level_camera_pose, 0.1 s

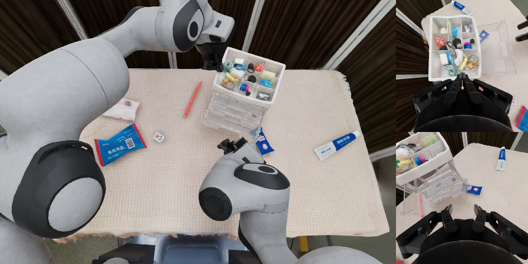R 152 680 189, 34 78 53, 67 19 -71, 58. L 86 597 464, 39 92 -4, -42 14 -90, 1. Camera 842, 2 93 36, 100 -2 0
R538670297534578553567519429058 L521649366539592496458514410001

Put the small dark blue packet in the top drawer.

R542670294534581547556523420059 L521651366539592496458513410000
